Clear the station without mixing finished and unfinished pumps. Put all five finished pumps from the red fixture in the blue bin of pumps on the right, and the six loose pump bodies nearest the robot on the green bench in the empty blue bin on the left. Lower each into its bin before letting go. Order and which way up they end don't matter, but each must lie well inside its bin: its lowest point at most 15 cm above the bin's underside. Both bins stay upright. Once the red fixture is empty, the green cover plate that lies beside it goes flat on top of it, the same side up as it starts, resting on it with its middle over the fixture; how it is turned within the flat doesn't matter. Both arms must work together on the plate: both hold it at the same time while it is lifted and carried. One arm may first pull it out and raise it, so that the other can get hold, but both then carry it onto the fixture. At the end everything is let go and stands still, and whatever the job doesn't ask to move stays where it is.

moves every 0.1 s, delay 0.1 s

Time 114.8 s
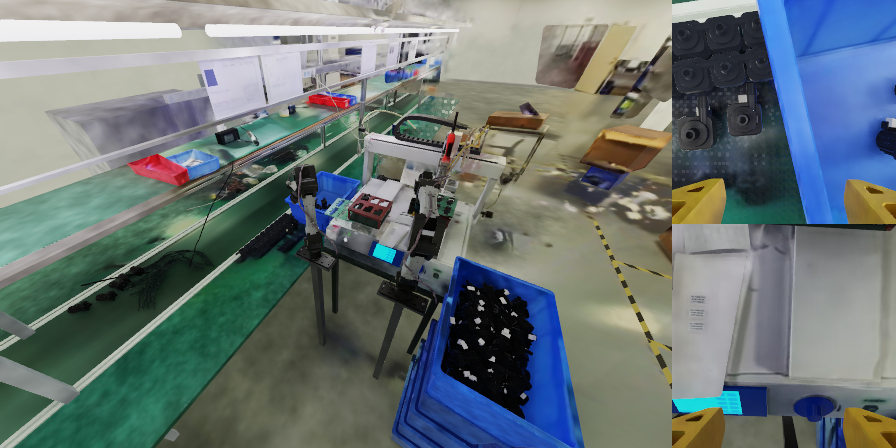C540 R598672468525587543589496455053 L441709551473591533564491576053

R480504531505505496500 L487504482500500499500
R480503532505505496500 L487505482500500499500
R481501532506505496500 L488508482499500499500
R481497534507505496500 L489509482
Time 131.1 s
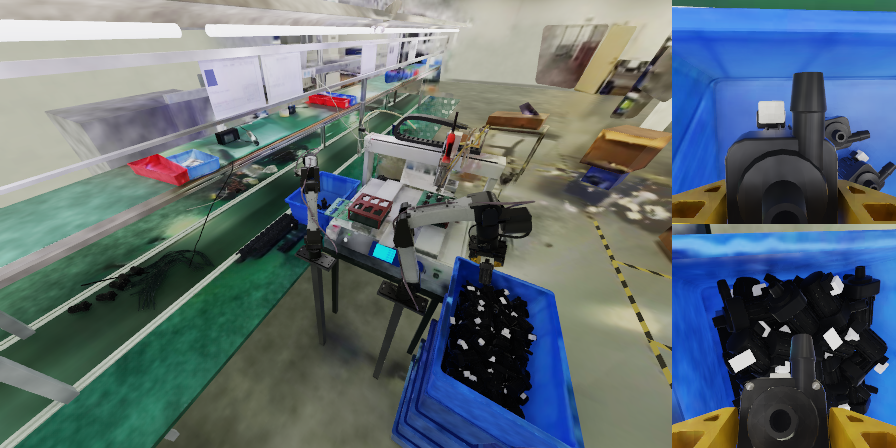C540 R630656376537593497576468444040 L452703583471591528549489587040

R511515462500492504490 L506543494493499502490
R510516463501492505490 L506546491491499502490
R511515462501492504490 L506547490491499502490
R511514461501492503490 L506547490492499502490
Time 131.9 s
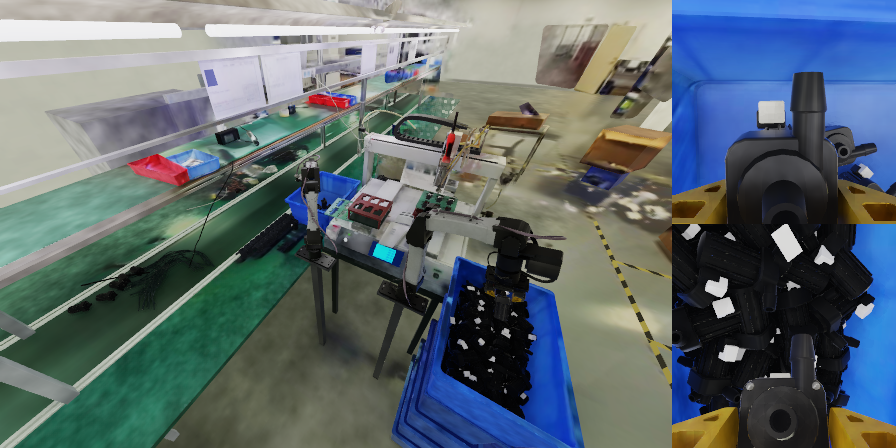C540 R631663348530595493580471447040 L451714585470591530548487587040

R507522461504494505490 L506550488491500502490
R507526463505495505490 L507550486490500502490
R506531464506495505490 L507550486490500502490
R505534465507496506490 L507549487491500502490
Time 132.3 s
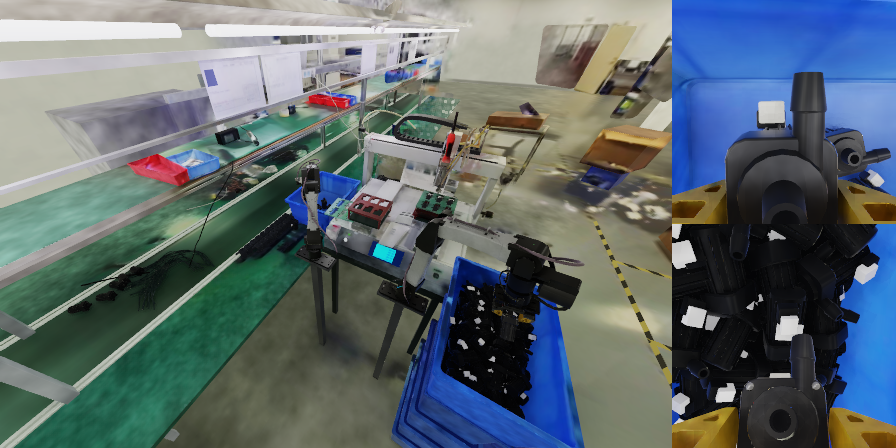C540 R631670334524597495582477447040 L451721585470591530548487587040

R504540472508496507490 L506549486491500502490
R504544477509496507490 L506549485491500502490
R501547482510497507490 L506549485491500502490
R498553488512498509490 L507549484490500502490
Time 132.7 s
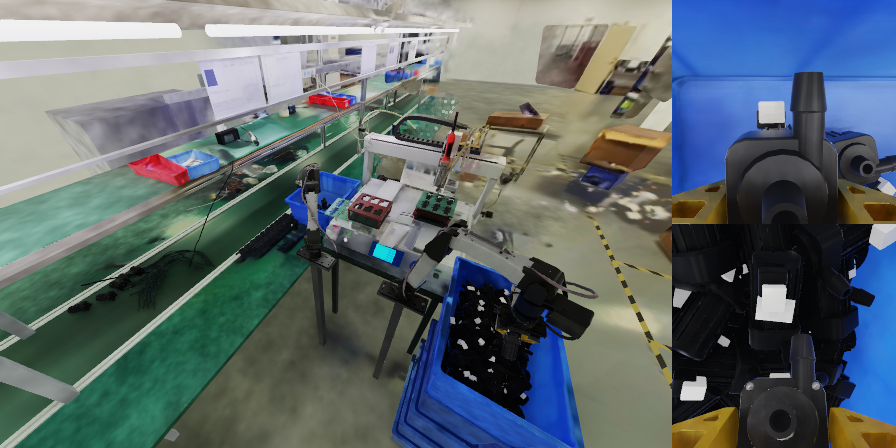C540 R632679326519598499584484448040 L451727586470591530548487587040

R496558493513498510490 L507550484490500502490
R496558497513498510490 L507548484491500502490
R496546499511498507490 L507543484491500502490
R496540501510498506490 L507541483491500502490
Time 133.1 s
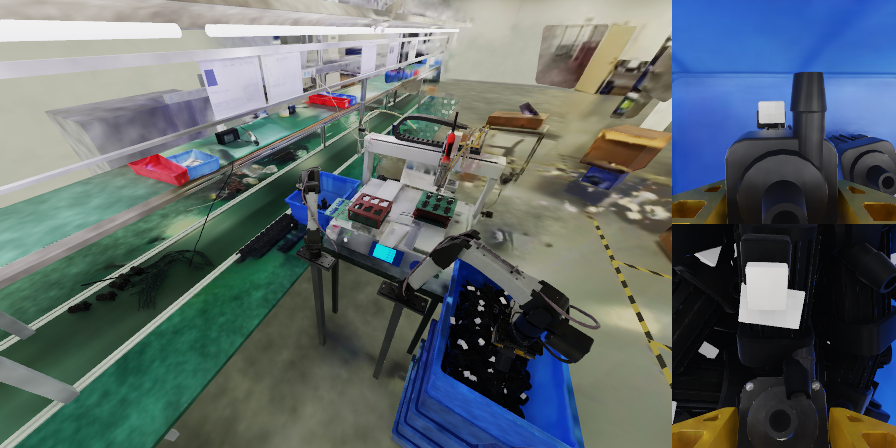C540 R632693324512599507585494447040 L451733586470591529548488587040

R497537502508499504490 L506539484492500502490
R497538502508499504490 L507539483491500502490
R495536504509499505490 L507539482490500502490
R495533504509499504490 L507538483491500502490
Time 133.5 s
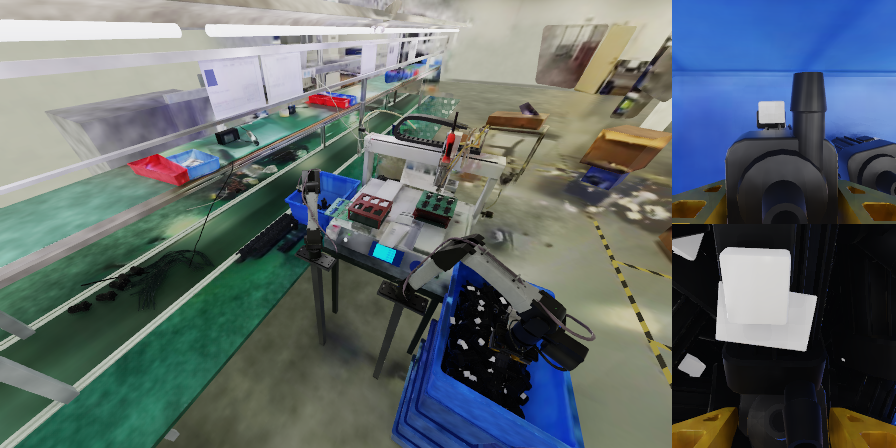C540 R632698323511599507585495447040 L451735586470591530548487587040

R496530503508499504490 L507536484492500502490
R496528504508499504490 L507534484492500502490
R496528504508499504490 L507534483491500502490
R496528504508499504490 L507535482491500502490
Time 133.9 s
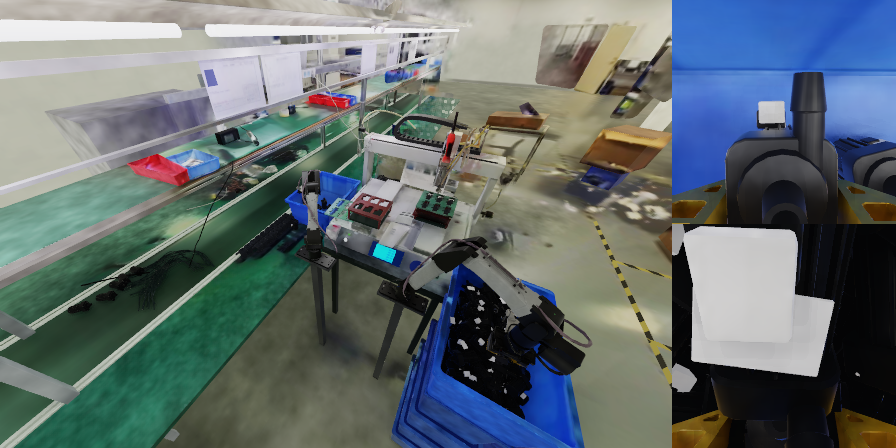C540 R632701323510599509585496447040 L451736586470591530548487587040

R496528505508499504490 L507535483491500502490
R496525505507499503490 L507533483491500502490
R496522505507499503490 L507532483491500502490
R496520505507499503490 L507531483492500502490
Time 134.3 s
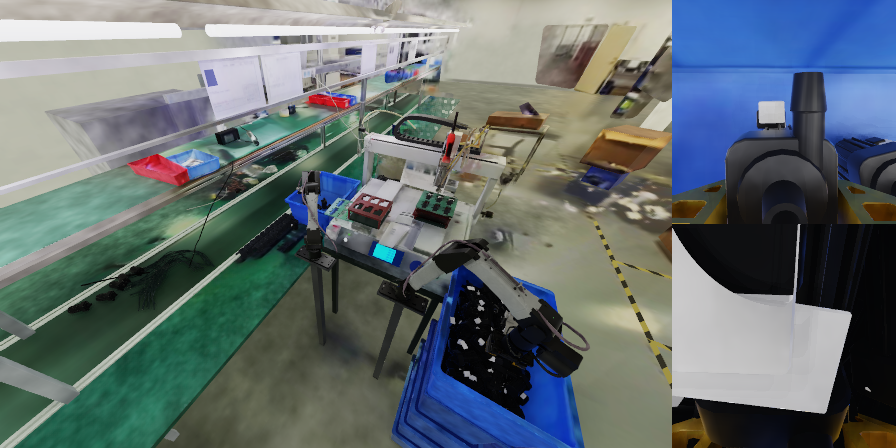C540 R632704323509599509585497447040 L451738586470591529548488587040

R496519505507499503490 L507529484492500502490
R496519505507499503490 L507530483492500502490
R496519505507499503490 L506525485493499502490
R497516504506499502490 L502516490495499501490
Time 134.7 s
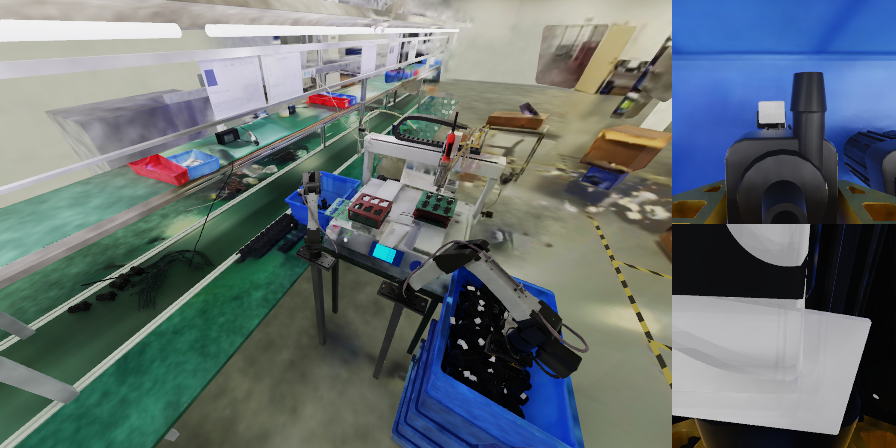C540 R631707323508599512585500447040 L453744583470592524549493587040

R498509503504499501490 L499505496
R500503502 L498499499
R501501502 L498498500
R502501502 L498498500
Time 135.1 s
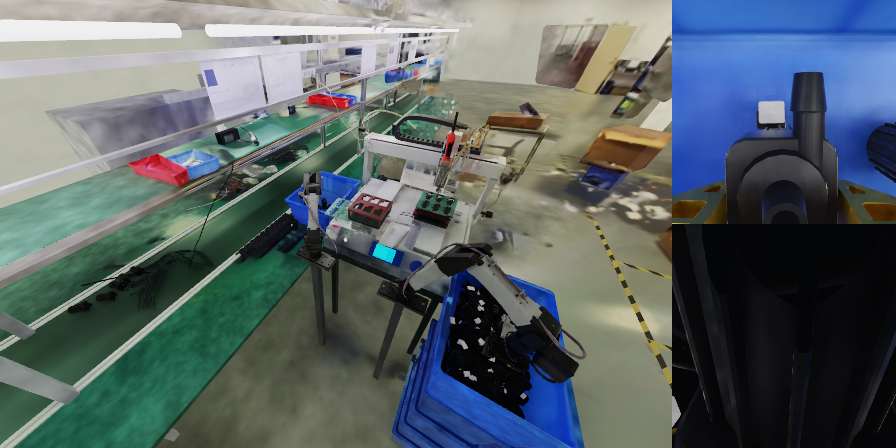C540 R631708323506599513585502448040 L453746582469592523548495587040

R502501502 L499498501
R502501501 L499498501
R502501502 L499498501
R502501501 L499498502
R502501501 L499498501
R502501501 L499498502
R502501501 L500498502
R502501501 L500498502
R502501501 L500498502
R502501501 L500498502
R502501501 L500498502
R502501501 L500498502
R502501501 L501498502
R502501501 L501498501
R502501501
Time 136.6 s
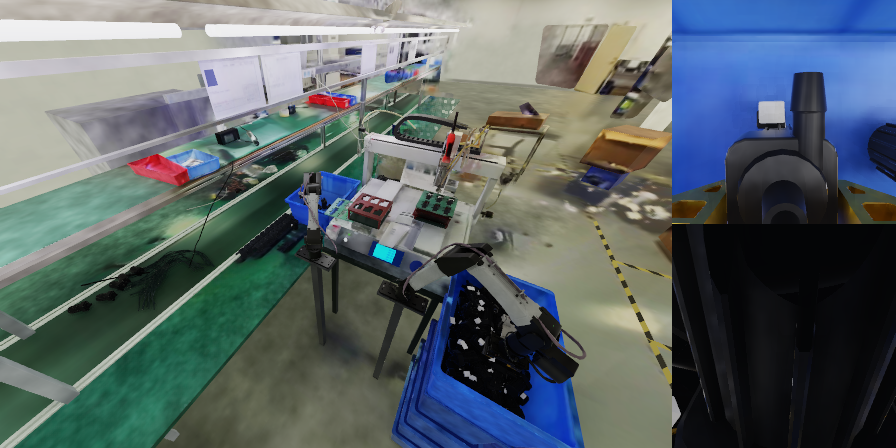C540 R630708323506599514586502448040 L453745581469592522548495588040

R502501501
R502501501501500499523 L500499500500500500514
R502501501501500499523 L500499500500500500513
R500499500500500500514 L500499500500500500509
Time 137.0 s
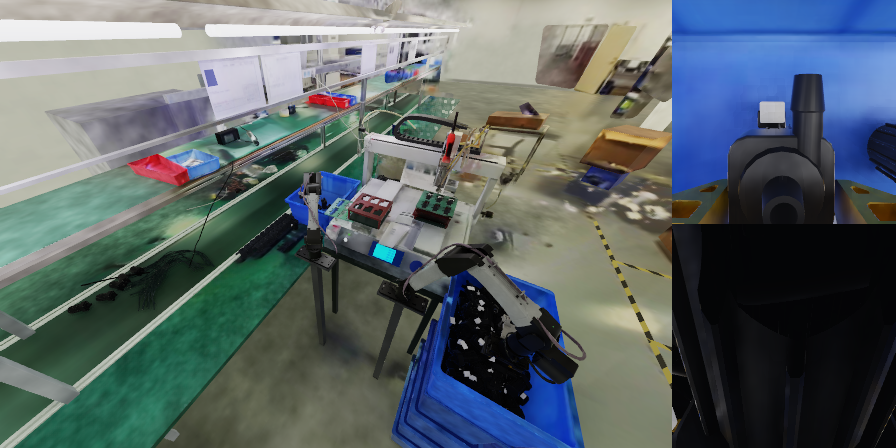C540 R631710324508598517585502448061 L453745582469592523548495588051

R498496498
R498495497497500501500
R498496497497500501500
R498487497497500501500 L500497500
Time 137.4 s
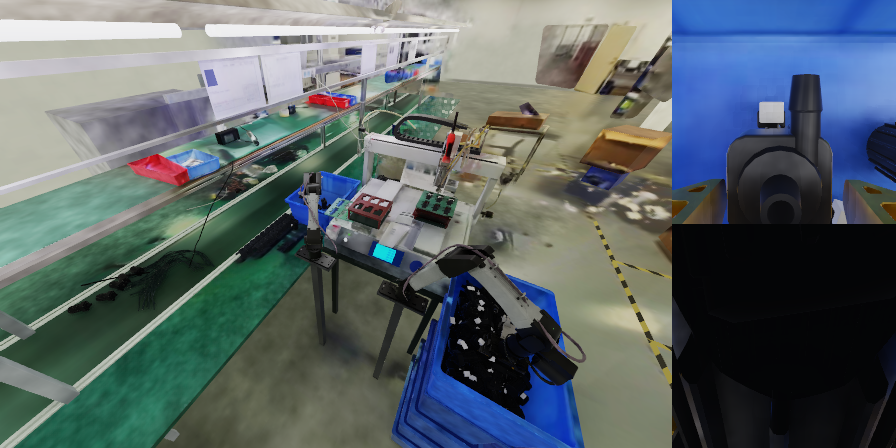C540 R632710324508598517585502448061 L453745582469592522548495588051

R498479498496500500500 L500494500
R500465498495500498500 L500487501
R502453497493500496500 L500481502
R503445497491500495500 L500475504
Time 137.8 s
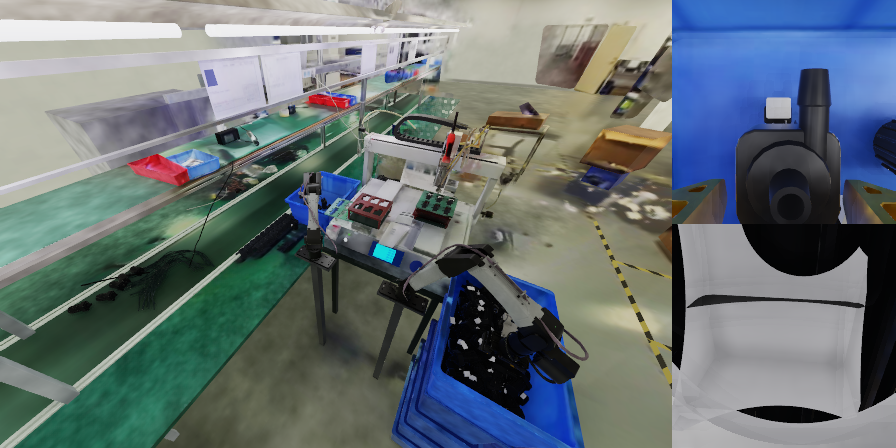C540 R631706325507598518585504448061 L453745580469593520548497588051

R505444500490500495500 L500470506504500500500
R505447505489501495500 L500465508505500501500
R505449508489501495500 L500461508505500501500
R507453516488502495500 L499460508505500501500
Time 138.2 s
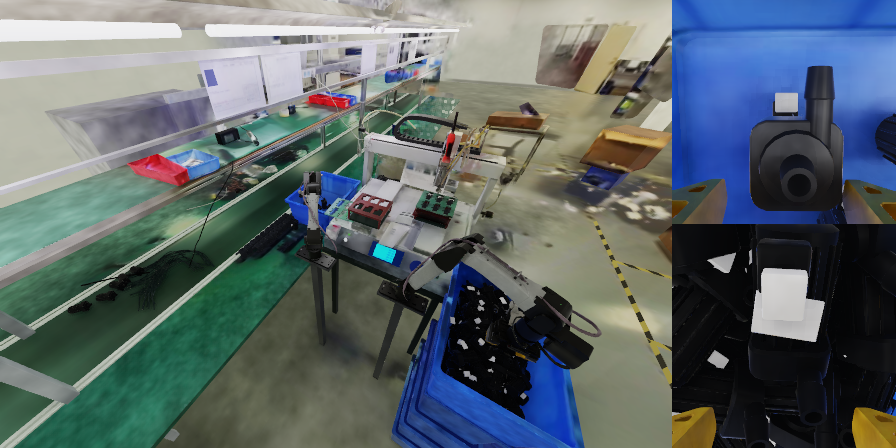C540 R632689326511599510586495449061 L454741580469593518548499588051

R508456522486503496500 L499461508505500501500
R508460527485504496500 L499462507505500501500
R507469532486505497500 L499463507505500501500
R504479536488505498500 L499463506505500501500
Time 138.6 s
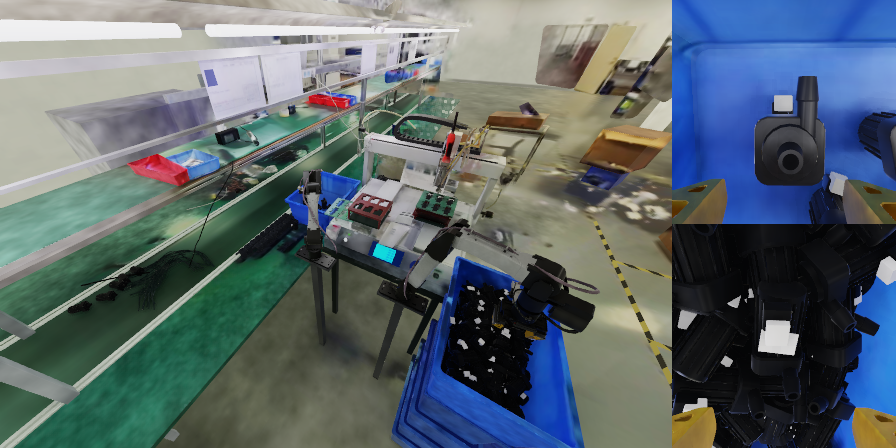C540 R636677333516599498586484451061 L454735580469593518548499588051

R504485537488506498500 L499462506505500501500
R502489537491506498483 L499462506505500501500
R500490538494507497483 L498461506505500501500
R499492537496506496492 L498462506505500501500
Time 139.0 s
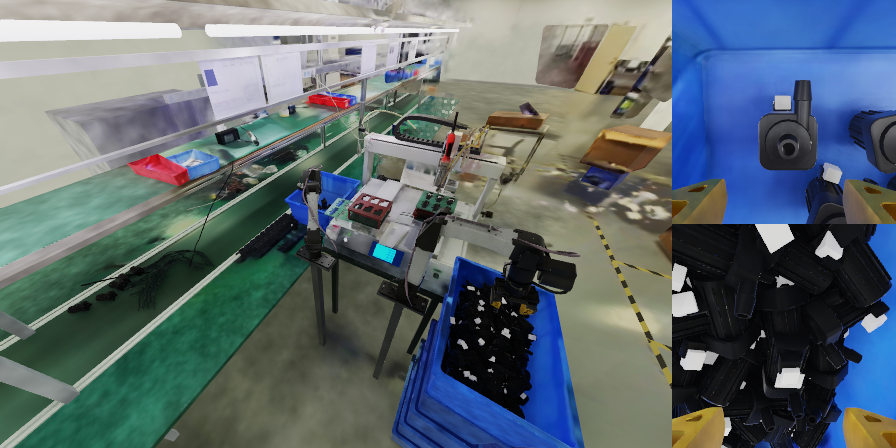C540 R638672349520597488586477454045 L454728580469593518548499588051

R498494538499506496500 L498462505505500500500
R496496539502506495500 L498462503506500500500
R496497540504505495500 L498463502506500500500
R494498541505505496500 L496464499506501500507
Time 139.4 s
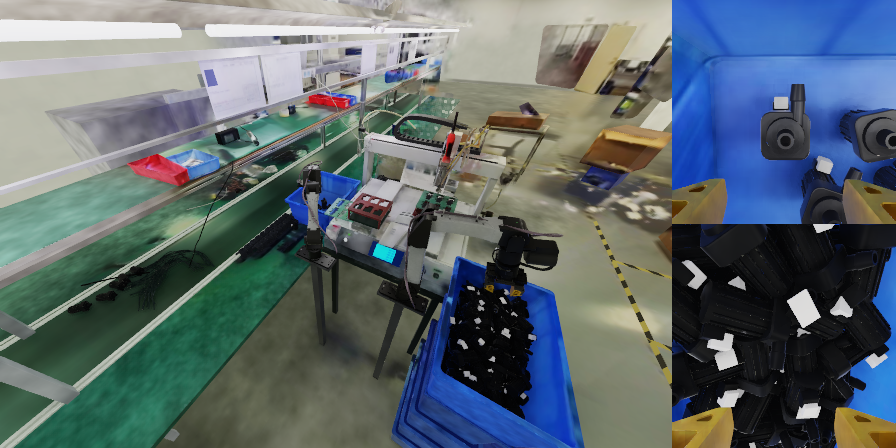C540 R639671362523597488585474454045 L454722581469593519548498588051

R493499542506505497500 L494466496506501500507
R492500543507505498500 L492469493505501500500
R490500544508505499500 L490476487504502499500
R489500544509505499500 L488484485504502499500
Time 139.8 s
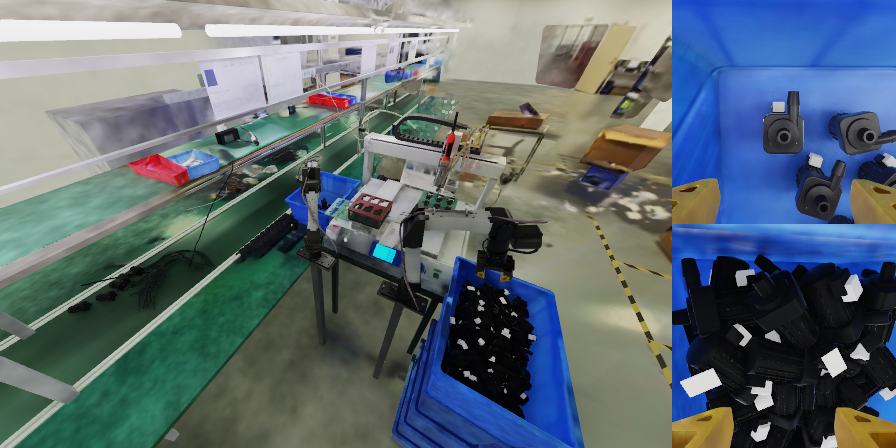C540 R637670377526596493584474453045 L452712579468592524548493588058

R488500544509505499500 L488488483504503499500
R487500544510505499500 L489489482504503499500
R487501544510505500500 L490490481504503498500
R486501544510505501500 L490491481504503498500
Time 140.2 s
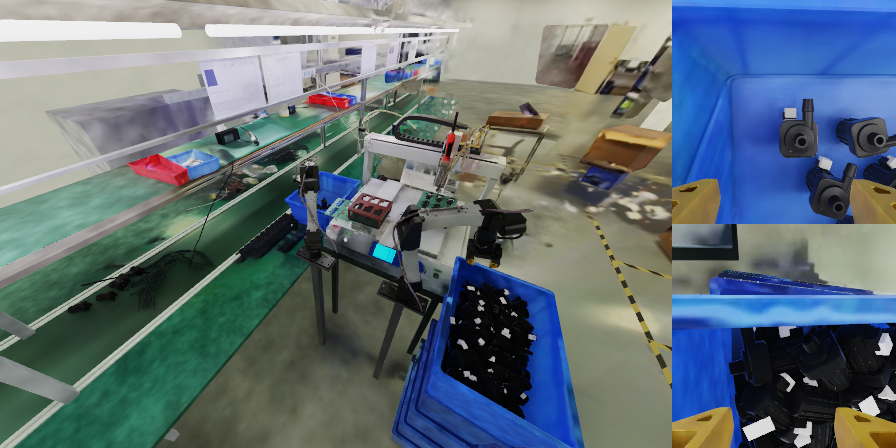C540 R635670390527596500584476452045 L449711575469591528548490587058

R486501544509505502500 L489493481504504498500
R485501543509505502500 L489494481503504499500
R485501542509505502500 L490495480503504499500
R483501541509505502500 L490496481504504499500
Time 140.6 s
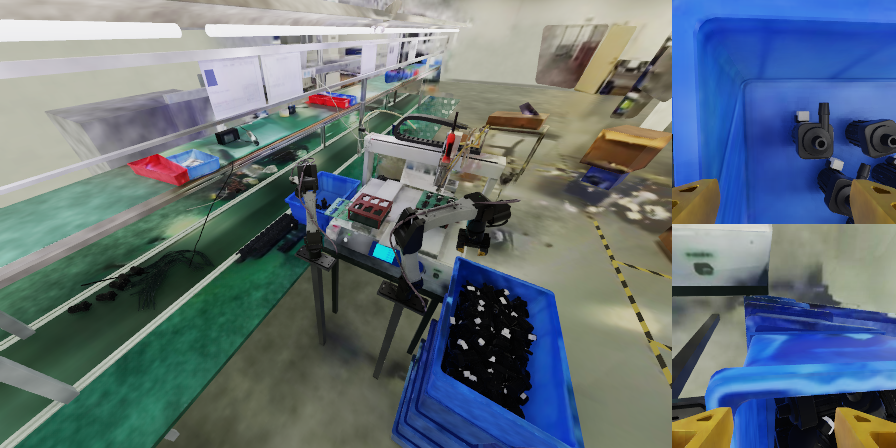C540 R631670407526596508586481452045 L444710569471590532549485586058

R483501541509505501500 L490496481504504498500
R483500540509506501500 L490496480504504498500
R482499540509506501500 L491496480504504498500
R481499539508506501500 L492497481504505499500
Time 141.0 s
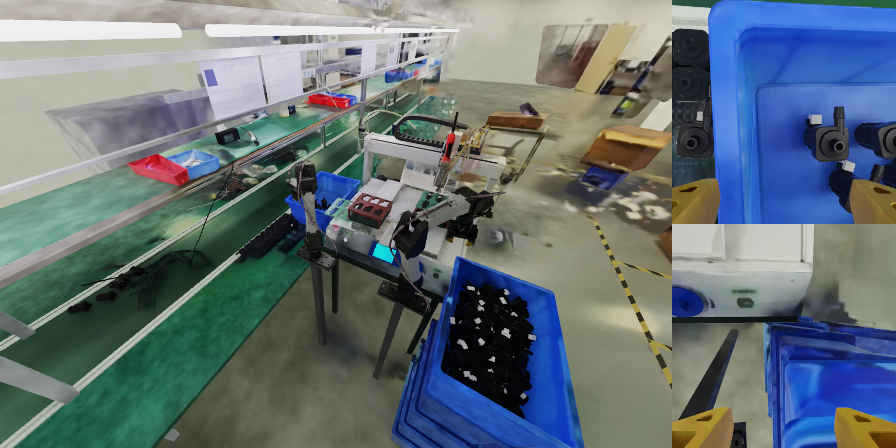C540 R626670420525596515587485452045 L441709565472589536549481585058

R480500538508505501500 L492497481504505499500
R479500535508506500500 L492498481503505499500
R478500534507506500500 L491498480503504499500
R478499532507506500500 L492499481504504499500
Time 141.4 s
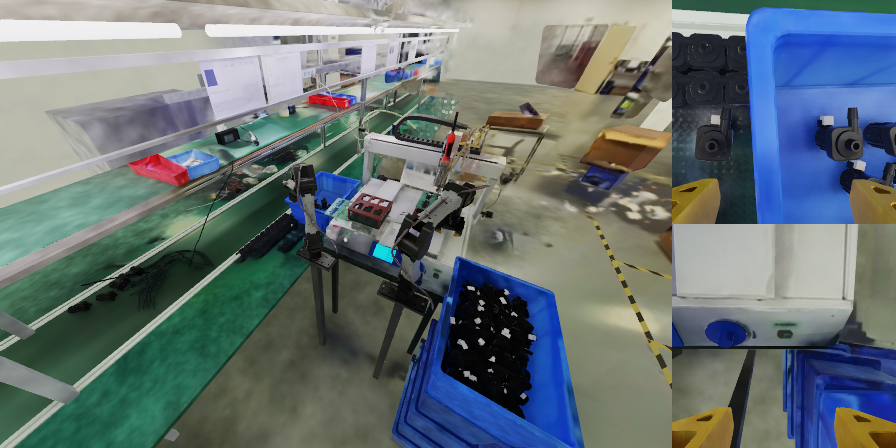C540 R619670434523595523588490453045 L437709560473588540551478583058

R477499531506506499500 L492500481504504498500
R477500530505506499500 L493502481504505498500
R477500530505506499500 L493503482504505498500
R477501529505506499500 L494506482504505499500
